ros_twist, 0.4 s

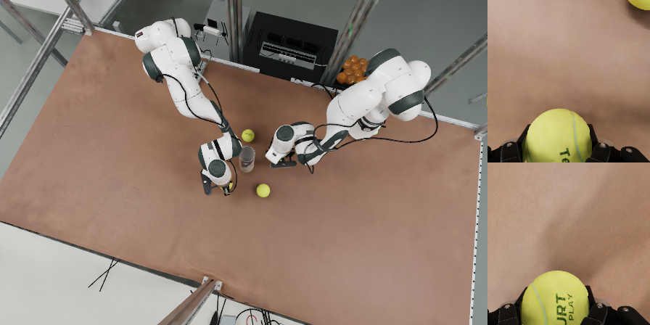R 517 -72 46, -5 1 -100, -84 -53 3, 62. L 299 147 51, -4 4 -100, 36 -93 -5, 62. Camera 779 107 1433, -28 -9 -96, -30 95 0

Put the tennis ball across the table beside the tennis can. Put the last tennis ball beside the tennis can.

right_twist: {linear: {x: -0.001, y: 0.001, z: -0.020}, angular: {x: 0.00, y: 0.00, z: 0.01}}
right_gripper: {position: 0.023}
left_twist: {linear: {x: 0.000, y: -0.003, z: -0.023}, angular: {x: -0.01, y: 0.00, z: 0.00}}
left_gripper: {position: 0.023}
